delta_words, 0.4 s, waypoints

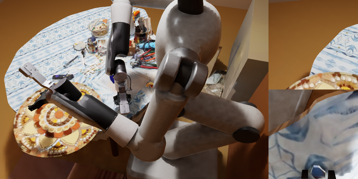R -61 910 654, 1 100 0, -99 1 -15, 27. L -420 741 555, -74 60 31, 39 1 92, 69. Camera 924, 0 77 64, 100 0 0

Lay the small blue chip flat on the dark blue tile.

R down 2 near 1 tipaway 0 open 1 L open 1
